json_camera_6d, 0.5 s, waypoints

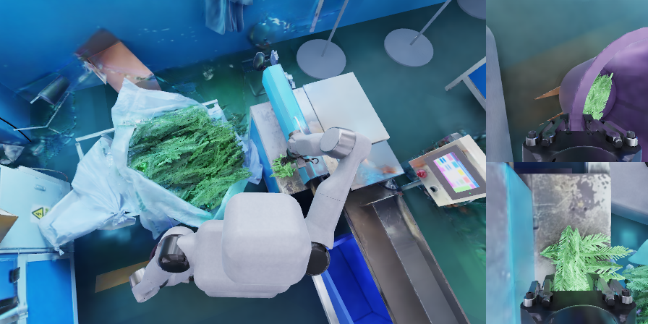R 249 16 1325, -2 33 94, -95 28 -11, 47. L -369 651 1535, -26 28 92, -96 -20 -21, 18. Camera 1898, 1 -33 -95
{"right": {"position": [0.249, 0.016, 1.325], "rotation": [0.304, 0.901, -0.309, -0.953, 0.282, -0.114], "gripper": 0.047}, "left": {"position": [-0.369, 0.651, 1.535], "rotation": [-0.124, 0.938, -0.323, -0.956, -0.199, -0.213], "gripper": 0.018}}

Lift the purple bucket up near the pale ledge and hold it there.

{"right": {"position": [0.249, 0.016, 1.325], "rotation": [0.304, 0.901, -0.308, -0.953, 0.283, -0.112], "gripper": 0.047}, "left": {"position": [-0.368, 0.640, 1.504], "rotation": [-0.123, 0.938, -0.323, -0.956, -0.199, -0.216], "gripper": 0.000}}
